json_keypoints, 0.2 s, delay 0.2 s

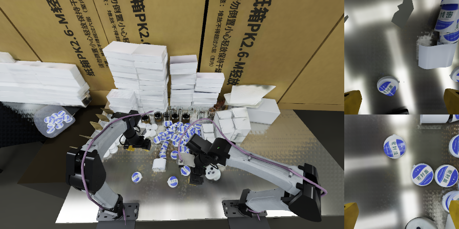R 142 -55 158, 2 37 -93, 100 -10 -2, 92. L 269 211 135, -11 -17 -98, -15 -97 18, 82. Camera -95 18 826, 66 1 -75, -2 -100 -3
{"right": {"points": [139.9, -99.5, 268.9, 86.6, -49.1, 158.7, 197.7, -59.9, 156.6]}, "left": {"points": [281.8, 231.2, 252.1, 261.3, 161.2, 143.9, 276.2, 260.6, 125.1]}}

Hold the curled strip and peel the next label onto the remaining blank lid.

{"right": {"points": [137.0, -103.0, 275.8, 84.5, -50.2, 166.3, 195.9, -59.4, 165.6]}, "left": {"points": [239.0, 281.8, 278.7, 226.4, 209.1, 168.7, 239.0, 319.5, 151.7]}}
